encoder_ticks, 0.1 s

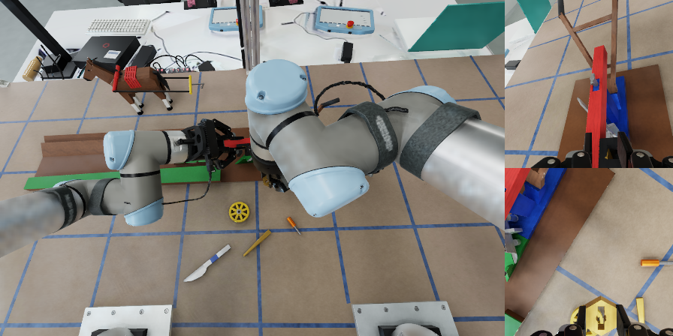R joints 115 -83 106 -114 -91 82, 415 -37 187, -1 1 -100, -83 -55 0, 30. L joints -91 -109 -127 -1 45 78, 539 41 164, 36 -73 -59, -91 -13 -39, 27. Camera 219 -14 696, 41 3 -91, -2 -100 -5
3353,1109,3254,748,1018,2979,30,1013,813,600,2031,2556,2932,27

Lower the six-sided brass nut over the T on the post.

3277,1244,3106,760,1019,3150,0,1013,813,600,2032,2556,2932,27
